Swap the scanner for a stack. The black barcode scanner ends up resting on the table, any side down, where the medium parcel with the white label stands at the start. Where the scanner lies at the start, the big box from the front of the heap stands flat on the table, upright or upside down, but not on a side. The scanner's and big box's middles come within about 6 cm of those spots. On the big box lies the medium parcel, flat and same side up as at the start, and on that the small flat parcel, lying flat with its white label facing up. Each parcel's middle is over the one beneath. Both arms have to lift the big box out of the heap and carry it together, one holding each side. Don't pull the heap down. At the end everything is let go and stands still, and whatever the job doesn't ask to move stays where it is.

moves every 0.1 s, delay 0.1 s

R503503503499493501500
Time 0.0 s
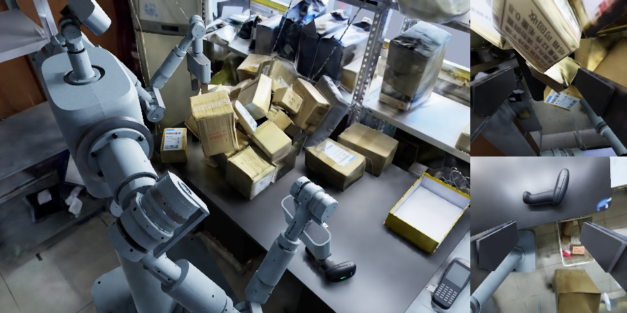C544 R553729390522597511548499413088e508724341 L464725581498600499549500413088e416713558

R507504507499486501500
R510508511497477502500
R513511514496469503500
R516513515496465503500
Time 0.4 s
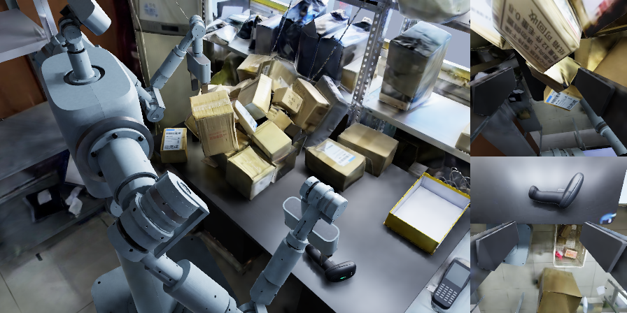C544 R556733394515598513571498430088e511722339 L464725581498600499549500413088e416713558

R516515515495464502500
R517517516494463502500
R517519517494462502500
R517520517495462501493
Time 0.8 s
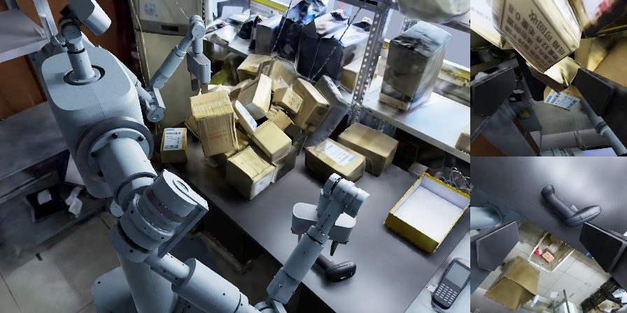C544 R562740401504599510598498481088e520717338 L464725581498600499549500413088e416713558

R517521517495462500493
R516521515495467500493
R514519514495471499495
R511513510497479499500
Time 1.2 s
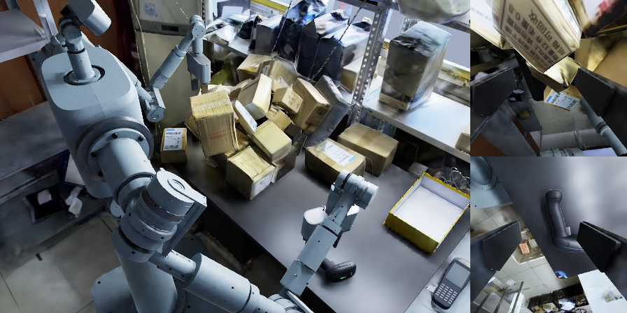C544 R567749406500600503595499530080e527712340 L464725581498600499549500413088e416713558

R507508508498486500500
R504504504499493500500
R503500501
R502498501
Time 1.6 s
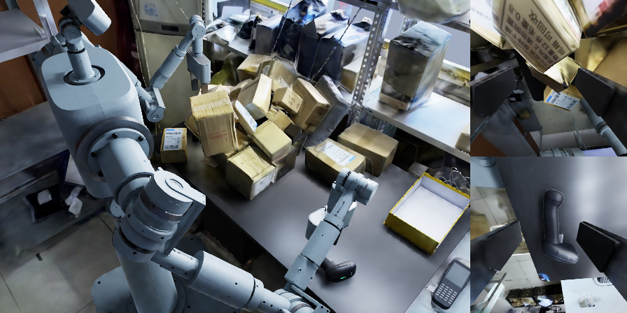C544 R570754409500600498585501552079e529710342 L464725581498600499549500413088e416713558

R502498501
R502499501
R502499501
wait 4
R500510500
R501520500
R500526500
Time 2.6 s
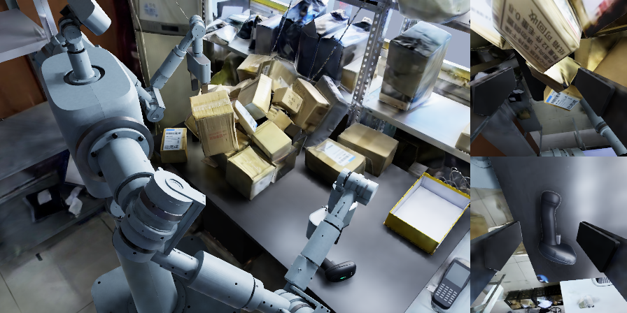C544 R571755410500600500585500552079e529710342 L464725581498600499549500413088e416713558

R500530500
R499530499
R499528499
R499523499
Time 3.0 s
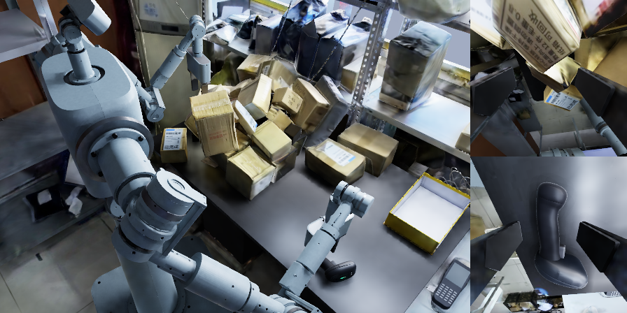C544 R571767410500600500585500552079e526713340 L464725581498600499549500413088e416713558

R499519499
R499510499500499500460
R499503499500499500460
R500500500500500500463
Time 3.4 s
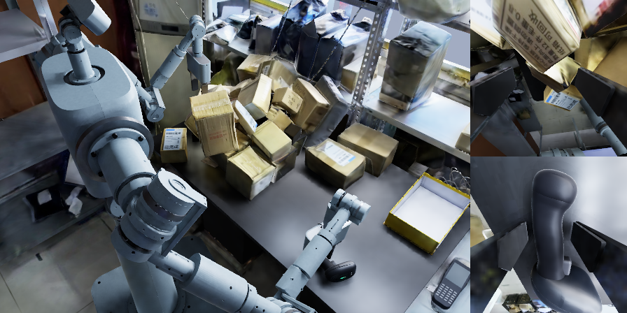C544 R571774410500600500585500552052e524715340 L464725581498600499549500413088e416713558

R500500500500500500481
R500500500500500500488
R500500500500500500489
R500500500500500500489
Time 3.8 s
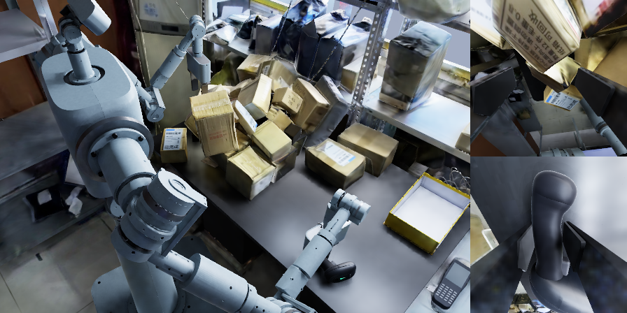C544 R571774410500600500585500553037e524715340 L464725581498600499549500413088e416713558

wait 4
R499489501
R499477501
R486472514500493500490
R472471527500487500490
R460480538501482499490
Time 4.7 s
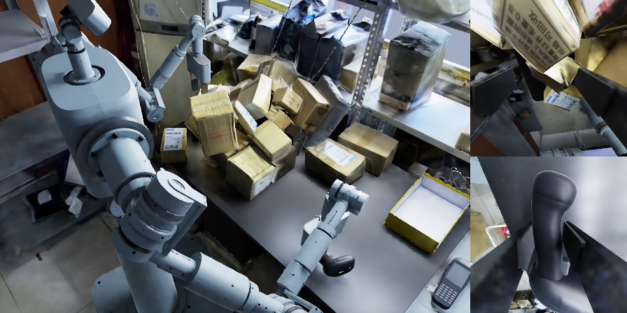C544 R566765413499600498582501558037e525714343 L464725581498600499549500413088e416713558

R455488543501479499490
R451495545500478500490
R452500545500478500490
R452506544500478500490
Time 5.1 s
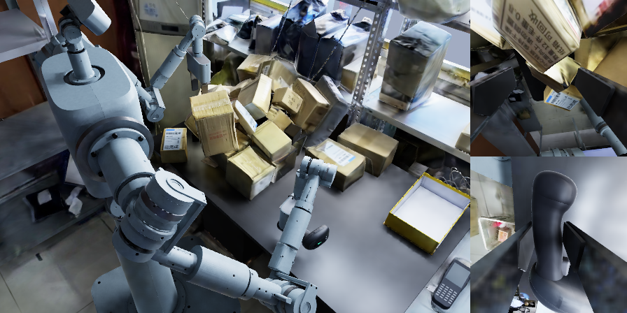C544 R547761431500600499560501580037e524715354 L464725581498600499549500413088e416713558

R455509541500480500490
R463512534500484500490
R472514526500488500490
R483516515500493500490
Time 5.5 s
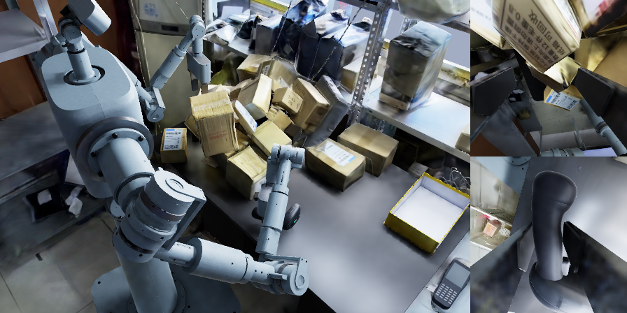C544 R530764446500600500538500593037e520717365 L464725581498600499549500413088e416713558

R491517507500496500490
R495517503
R498517501
R500510500500500500530
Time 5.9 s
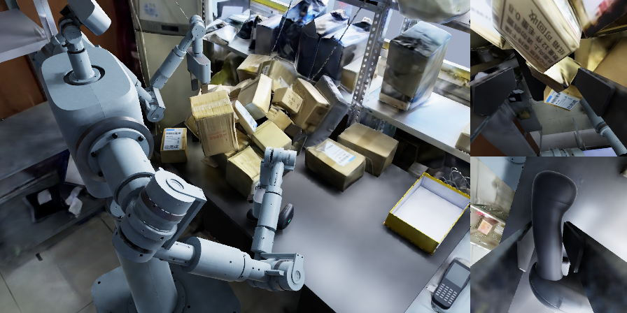C544 R526772450500600500531500595037e518718367 L464725581498600499549500413088e416713558

R500502499500500500530
R500500500500500500516
hold
hold
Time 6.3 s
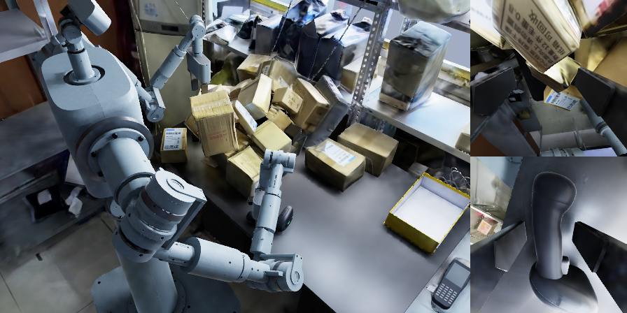C544 R526774450500600500531500595066e518719367 L464725581498600499549500413088e416713558

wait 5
R500487500
R500475500
R502459508506501501500
R503447514511503503500
R506448528523507505500
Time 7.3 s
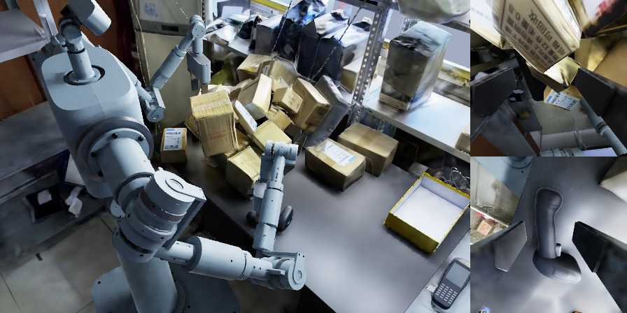C544 R526761452499600505532496595066e519718368 L464725581498600499549500413088e416713558

R508453540534510507500
R503460541536510510500
R498466540535510513500
R493467540535509515500
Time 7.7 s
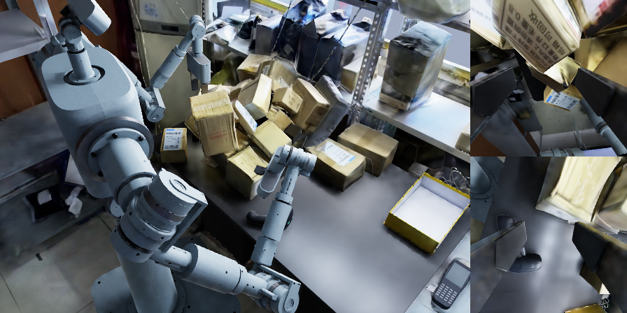C544 R528741470491585552547457577066e513722360 L464725581498600499549500413088e416713558

R487468543535508516500
R483474549534508518492
R480480556534508519492
R480489553528506517489
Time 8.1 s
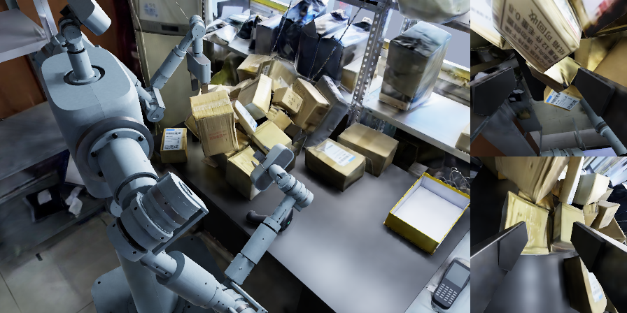C544 R523727491485542589567438541061e491732357 L464725581498600499549500413088e416713558

R482493550524505515490
R486495538517504512492
R490496524511502508495
R495498512506501504500
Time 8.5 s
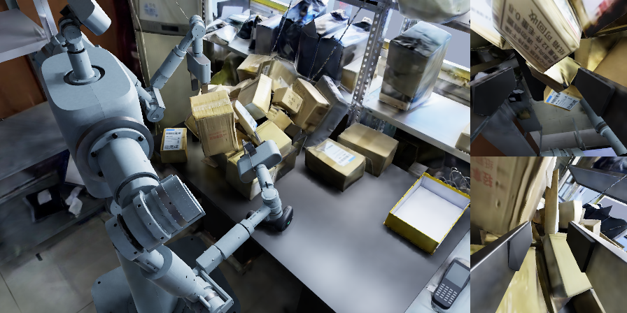C544 R516723510486509599580443517048e471734368 L464725581498600499549500413088e416713558

R498500504
hold
hold
R500501512
R499502525
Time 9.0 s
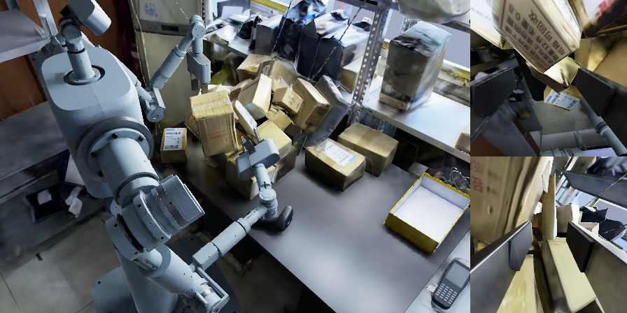C544 R515723513486505599582445514048e468734371 L464725581498600499549500413088e416713558

R498500528
R497500526
R497500525
R496500525
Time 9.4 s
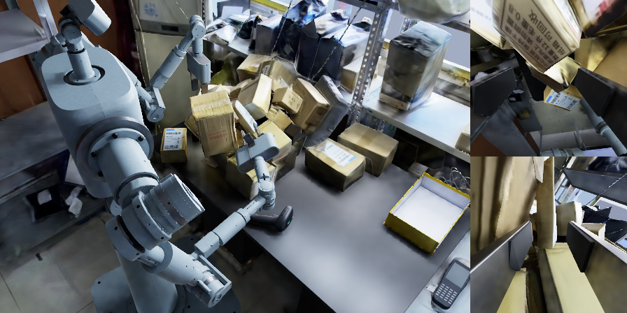C544 R515724523486505599582445514048e470732379 L464725581498600499549500413088e416713558

R496500523e510495512
R497500521e512496510
R498500512500499500469
R499499504500500500469
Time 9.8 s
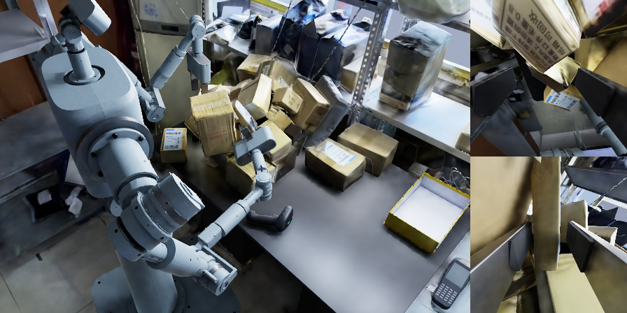C544 R514725532486505599582445514039e473730384 L464725581498600499549500413088e416713558

R500500500500500500486
R500500500500500500492
R500500500500500500492
R500500500500500500492
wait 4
R503494495 L502497500499504496500
R506489490 L504494499498509493500
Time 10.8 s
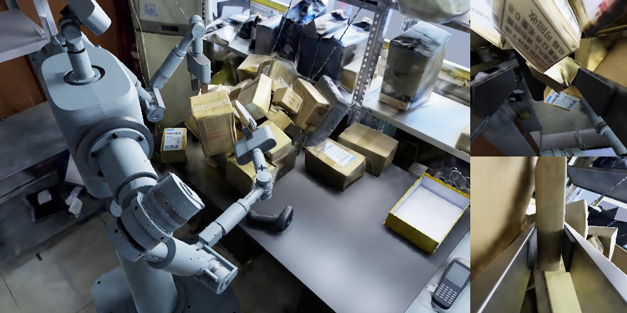C544 R514724532486505599582445514025e473730384 L465725581499600499547499412088e415713559

R508487487 L506491499497514488500
R509487487 L509488498496519484500
R509488485e512503486 L509486498495521483500
R508490483e510503485 L509485498495522482500
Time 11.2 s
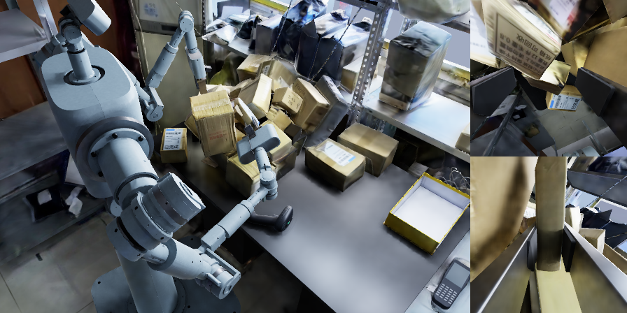C544 R517718527486505599582445514025e475731381 L468721580517598491523487404088e412714560

R508492471501500503490 L509484498495523481500
R509494461502500506490 L509484498495523481500e496501500
R512497448501500506490 L508486497494522481500e498501498
R513496438501500507490 L508487496494522481500
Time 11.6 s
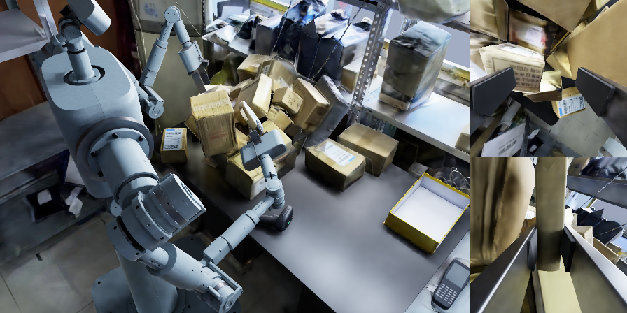C544 R520715514485503599585449514024e477733370 L472714578538589474483479404088e409715561

R496503438495498501490 L507490493494523482500
R477510443488494493490 L505493492494523483500
R458514454482491486490 L504495490493524482495
R447519466479490481490e513497469 L503497488493524483495
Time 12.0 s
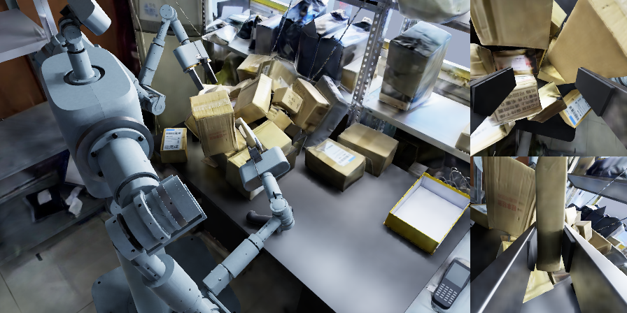C544 R515716489480514597583449525024e478735351 L475710574547573450444481420087e407715562

R440518478485489479490e503499481 L502500485492524484494
R439515486490489479490 L501502484492524484495
R435515497498489480490 L500504483492524484494
R437513507506489481490 L500504482493524484495
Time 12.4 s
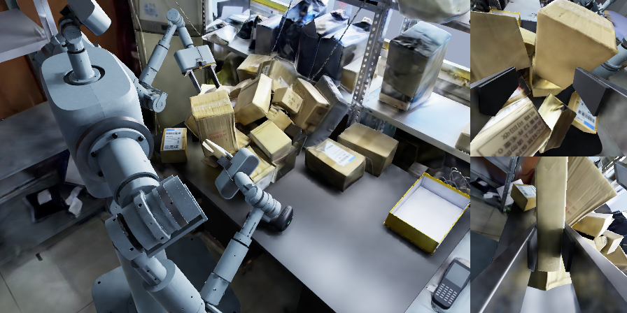C544 R489723481474540588559434547024e479735342 L476710568540554426415492448079e407714564

R437513515508489483490 L500503484494522486494
R438514521508489485490 L500503486494519488495
R440514530503489487490 L500502490495514491500
R444515536498489489490 L500501493497510494500
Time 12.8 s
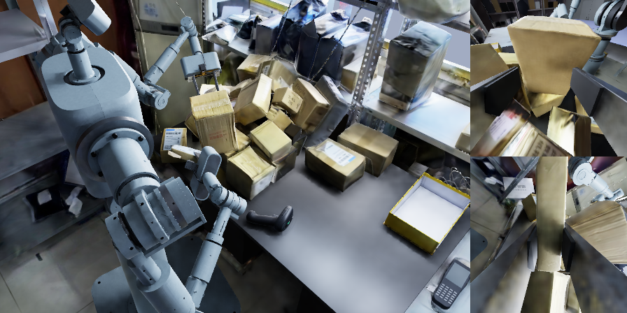C544 R463730488469539587531418547024e470736343 L476712561525540412403508476073e409712565

R452513544495491491490 L500500497499505497500
R457513550492492493490
R469511556495496492490
R480507562500499491490
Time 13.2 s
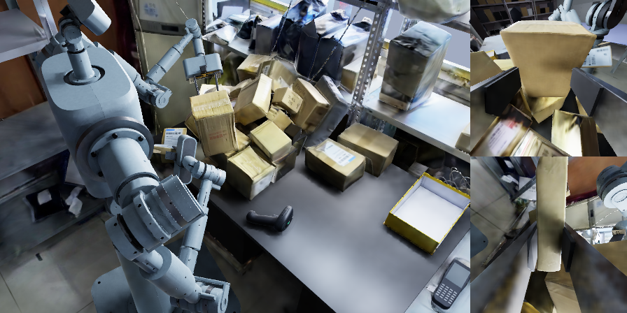C544 R444737507465550579514419557024e467736365 L476712560520537410402511483072e410710566

R491505563505503491490
R500503565509507491490
R503507554508507493490e502491528
R502507543507505494490e508491523
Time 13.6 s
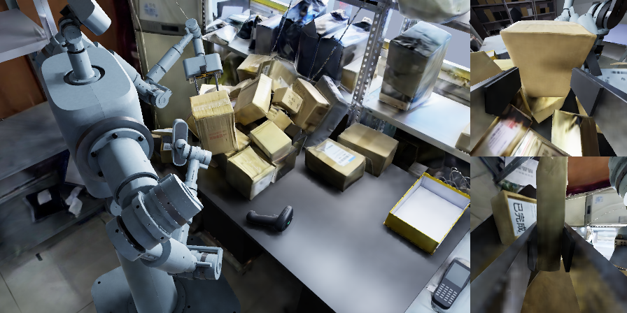C544 R442739531476548584507414551024e463732383 L476712560520537410402511483072e410710566

R504511528505503495490
R502515516
R501515511
R500515508
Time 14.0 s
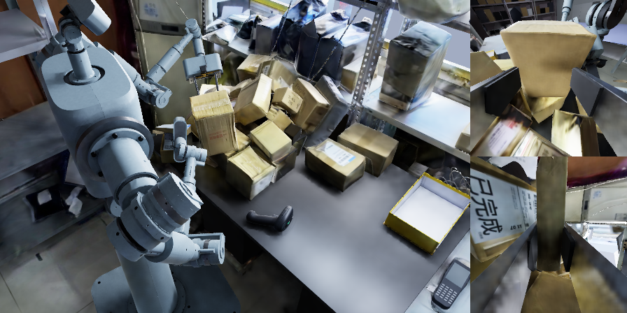C544 R443745545484543589504411545024e465729390 L476712560520537410402511483072e410710566

R500509504
hold
hold
hold
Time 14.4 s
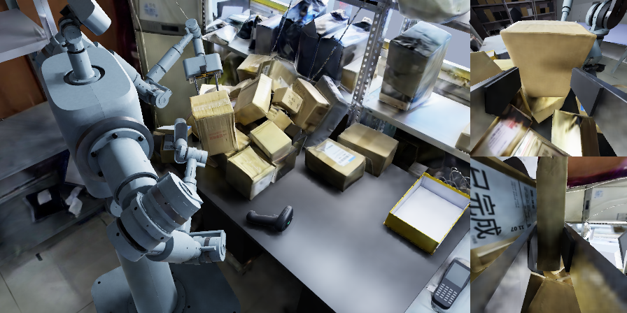C544 R443748547483543589504411544024e465729391 L476712560520537410402511483072e410710566

R500499500501500499519
R500499500501500499519
R499500488500500500508
R498499477
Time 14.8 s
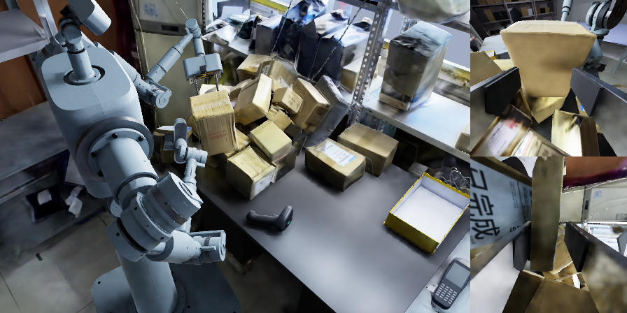C544 R443747546483543589503410544042e465729389 L476712560520537410402511483072e410710566

R499500470500500502500
R499499467500500503500
R502495462499500509500
R504491457498499515500
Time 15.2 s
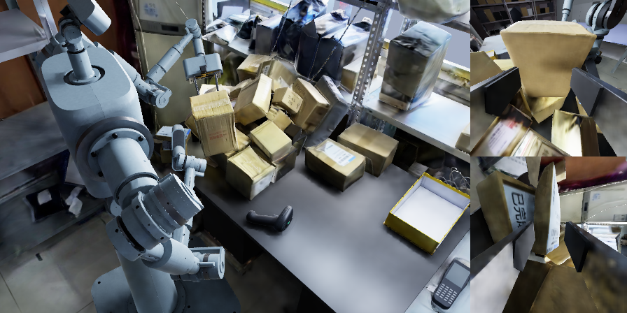C544 R442746533481542589507411544042e466733378 L476712560520537410402511483072e410710566

R511486448498499523500e527508454
R514481441497499529500e530505447
R525479443492503528500
R533477447487506526500
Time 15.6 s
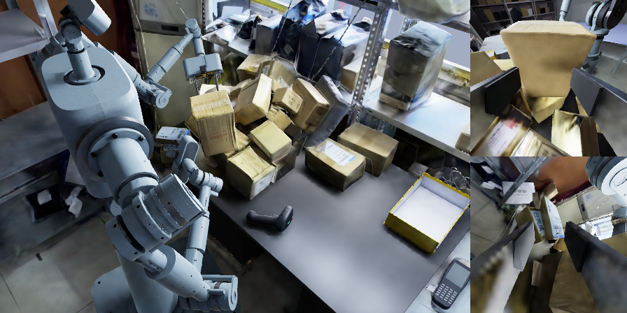C544 R446739511465538586538422550042e474736361 L476712560520537410402511483072e410710566

R541470457482509522500
R549470466477512518500
R552464481477519512492
R550464492476524507492
